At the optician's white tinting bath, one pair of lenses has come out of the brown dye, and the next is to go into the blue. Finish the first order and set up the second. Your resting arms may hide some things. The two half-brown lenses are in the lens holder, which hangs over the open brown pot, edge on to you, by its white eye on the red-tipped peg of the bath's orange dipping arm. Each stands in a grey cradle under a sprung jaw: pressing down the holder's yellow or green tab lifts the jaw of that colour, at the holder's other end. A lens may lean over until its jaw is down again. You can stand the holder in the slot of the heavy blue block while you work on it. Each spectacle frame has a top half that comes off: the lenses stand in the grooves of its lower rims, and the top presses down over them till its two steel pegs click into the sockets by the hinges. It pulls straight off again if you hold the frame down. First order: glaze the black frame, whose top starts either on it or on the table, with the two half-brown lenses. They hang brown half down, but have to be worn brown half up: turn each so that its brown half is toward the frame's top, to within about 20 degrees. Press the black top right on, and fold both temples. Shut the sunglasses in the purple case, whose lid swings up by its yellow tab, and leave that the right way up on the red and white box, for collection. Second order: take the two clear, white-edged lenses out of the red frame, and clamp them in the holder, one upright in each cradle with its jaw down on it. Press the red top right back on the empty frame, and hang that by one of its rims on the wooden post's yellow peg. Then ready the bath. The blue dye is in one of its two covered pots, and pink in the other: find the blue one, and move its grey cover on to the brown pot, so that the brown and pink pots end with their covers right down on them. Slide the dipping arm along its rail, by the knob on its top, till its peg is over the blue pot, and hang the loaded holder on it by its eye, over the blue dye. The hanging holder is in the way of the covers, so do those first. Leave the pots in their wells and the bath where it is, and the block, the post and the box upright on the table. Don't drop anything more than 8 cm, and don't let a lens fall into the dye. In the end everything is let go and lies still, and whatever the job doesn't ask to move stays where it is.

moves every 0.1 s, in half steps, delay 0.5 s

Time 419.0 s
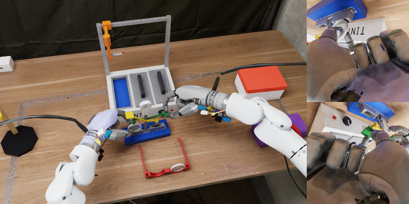C552 R513691387444581484527500404009e614653293 L483703380555581522468496595002e436658244

hold
R493484496498502498500
R488468491498504498500
R475454491
R469450490
R475446493 L500500500500500500520
R480438496 L500500500500500500520
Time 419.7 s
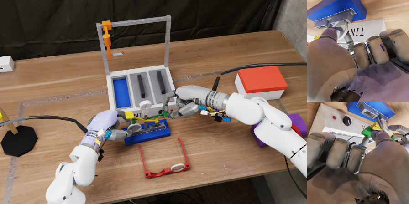C552 R513691386444581484527499404009e614653293 L483704380555581522468496595002e436658244

R500458482503500505500 L471484492500500500511
R512476470505504505500 L440468485
R534506436504506503500 L439454487
R546518407505506503500 L463450492500502502500
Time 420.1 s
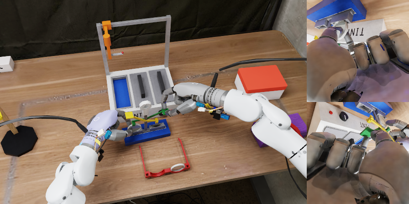C552 R511685385446582484524497403009e615653291 L483704380555581522468496595004e436658244

R553546394503508505509 L468412487500506500493
R553570393503508505509 L449376487498506502493
R550592398502506502509e545476399 L460376494499506504494
R546600405500504502507e534476417 L486396499502508502500
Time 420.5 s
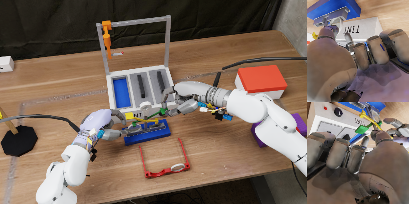C552 R513681378444582486523499403009e620653283 L475699379555581522467497594017e432656242

R534576434500504502505 L539452508500508500500
R521550455 L572496519
R507516485 L583520513498506500500
L570518508
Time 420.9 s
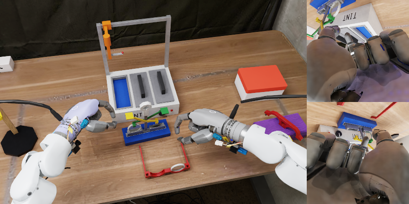C552 R524693358441581492518503402017e629651264 L469680376555582517472499596010e426651241

R497490505 L531508508
R497488505 L510502502
R497488505
R497490505
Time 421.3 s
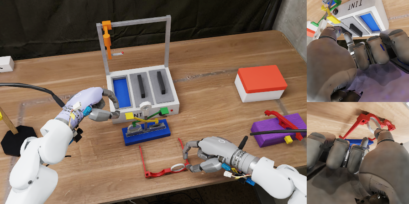C552 R529706347442581492516501401021e632648254 L479676378556582514476500597008e425650245

R497494504
R497496504
R500496502
hold
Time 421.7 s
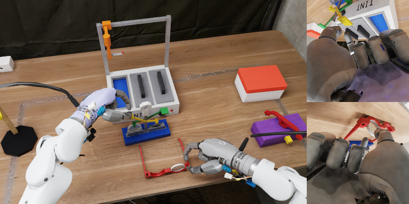C552 R529706348441581492516502401021e632648254 L484677379556582513477500597008e427652247

hold
hold
hold
hold
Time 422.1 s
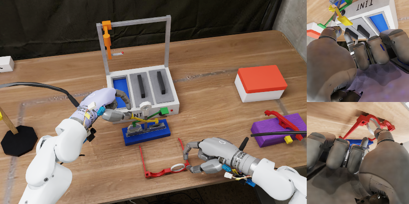C552 R529705348441580493516503401021e632648254 L484677379556582513477500597008e427652247

R494506499
R488514500
R480526498500502500500
R474536499
R476532497
R484524501
R493512503500502500478
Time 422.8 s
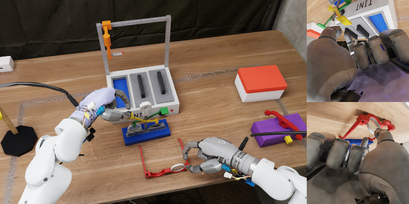C552 R528705348441580493516503401021e632649254 L483677379556582513477500597008e427652247

R498504502500502498478
hold
hold
R500504498
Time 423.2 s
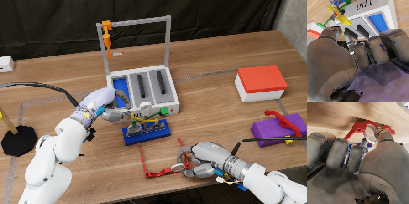C552 R524711347440580493515503401021e628652255 L483677379556582513477500597008e427652247

R500504498
R500504498
hold
hold
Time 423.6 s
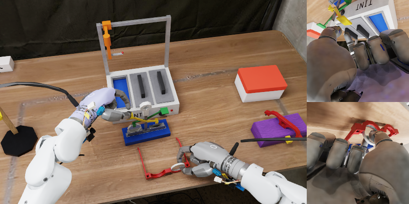C552 R523711348441580494514503401004e627653255 L483677379556582513477500597008e427652247

hold
R500488500
R500472500
R500460502
R502458502
R501460504 L499514496
R501462504504498501500 L498530491500498500500
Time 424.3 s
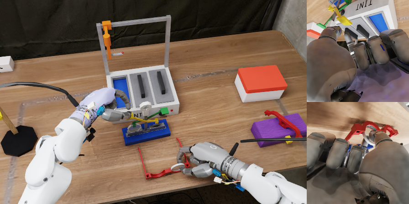C552 R523711348441581494514503401004e628653255 L483677379556582513477500597008e427652247

R490468567 L482546488
R480476627506498501500 L470552488
R466474693512498502500 L469550494
R457480720512498502500 L476546497
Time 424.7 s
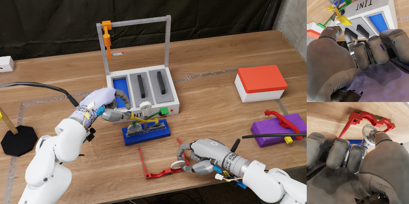C552 R523705347441581494514503401004e628652255 L483677379556582514477500597008e427652247

R470482653508498502500 L486538497
R487480573506498501500 L491534494
R494494517 L495522495
R497496505 L499514496
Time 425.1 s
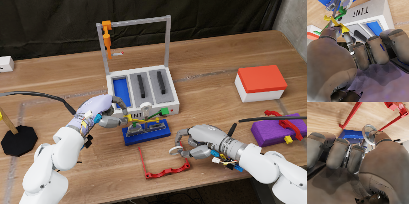C552 R520702367441580494516505401004e623654267 L479685377556582515476499597008e427652244

R497492504 L502508498
R497492504 L503508496
R497494504 L502504498
R499494504
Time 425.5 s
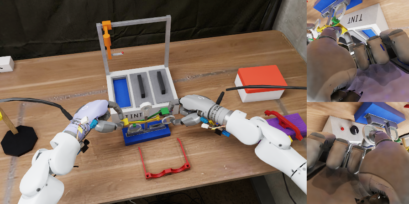C552 R516700387441580496517508402004e615656285 L476690377556582515476499597008e427652244

R500494502
hold
hold
hold
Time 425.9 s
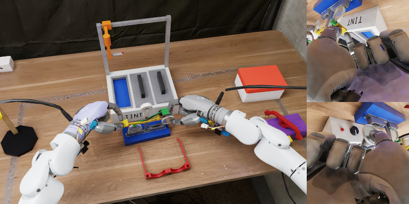C552 R516700387441580496517508402004e615656285 L476691377556582514476500597008e427652244

hold
R502498500506500501500
R502498498510498502500
R495508493
R489516492
R482514490
R479512492
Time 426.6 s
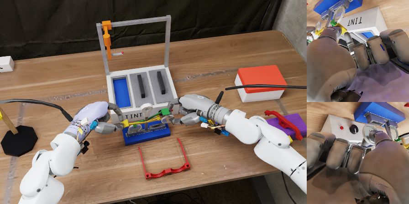C552 R516699387440580498517510402004e614656285 L476691377556582514476500597008e427652244

R475512493
R471512494
R473514494
R476516495
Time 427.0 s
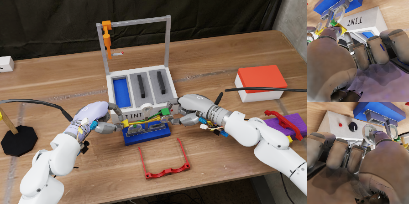C552 R514699387439580500518513403004e614656285 L476691377556582514476500597008e427652244

R488516498
R496516499
R498510500
R496504497
